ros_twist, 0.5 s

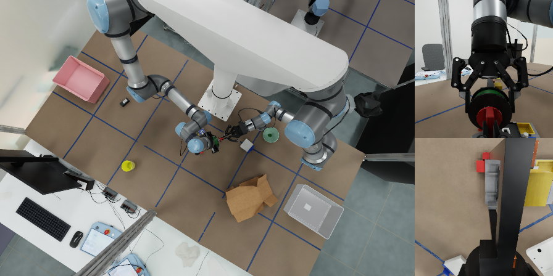R 312 141 169, -35 26 -90, -61 -80 1, 79. L 269 176 178, 78 -56 -26, -58 -81 0, 10. Camera 445 151 1362, -10 -6 -99, -50 87 0

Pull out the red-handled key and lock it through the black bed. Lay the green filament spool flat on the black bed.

right_twist: {linear: {x: -0.001, y: 0.000, z: 0.000}, angular: {x: 0.00, y: 0.00, z: 0.00}}
right_gripper: {position: 0.066}
left_twist: {linear: {x: 0.001, y: 0.000, z: -0.001}, angular: {x: 0.00, y: 0.00, z: 0.00}}
left_gripper: {position: 0.000}
